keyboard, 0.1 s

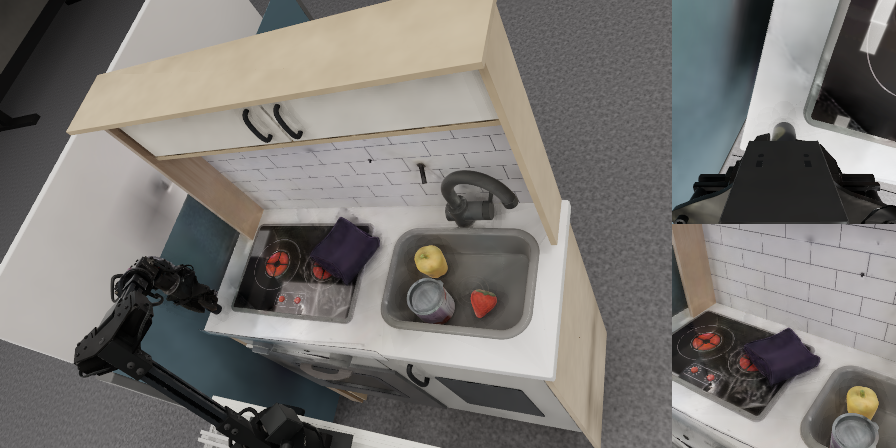R -669 713 426, 1 100 -1, 100 -1 -2, 19. Camera 767, -40 74 54, 88 48 0

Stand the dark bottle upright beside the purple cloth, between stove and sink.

> x19
